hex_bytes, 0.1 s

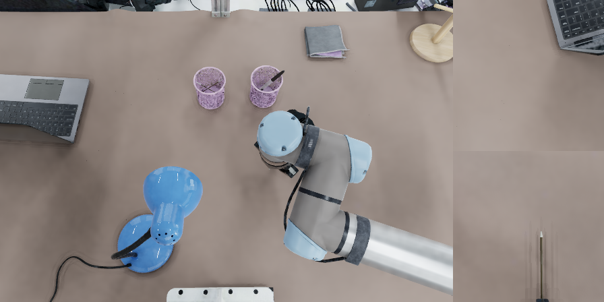R 138 761 247, 14 98 14, 71 0 -71, 1. L -827 569 217, -9 100 0, 94 8 -32, 87. Camera 796, 1 94 34, 100 -1 0

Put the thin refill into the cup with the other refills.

7FD7B07F68227E3859FFF800800800800800800000
